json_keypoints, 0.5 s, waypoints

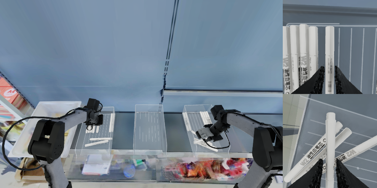R 307 -338 34, -8 24 -97, 95 31 -1, 24. L 423 339 23, 34 1 -94, 5 -100 0, 20. Camera -67 38 890, 65 1 -76, 1 -100 -1
{"right": {"points": [317.3, -367.2, 149.8, 286.5, -344.7, 34.0, 328.2, -331.3, 33.7]}, "left": {"points": [383.0, 337.1, 135.8, 424.4, 318.9, 22.9, 422.5, 358.7, 22.8]}}

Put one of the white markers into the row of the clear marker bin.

{"right": {"points": [305.0, -348.1, 192.4, 291.2, -342.0, 71.3, 334.5, -333.5, 74.9]}, "left": {"points": [376.3, 340.5, 170.8, 415.1, 318.1, 57.7, 420.9, 357.5, 58.9]}}
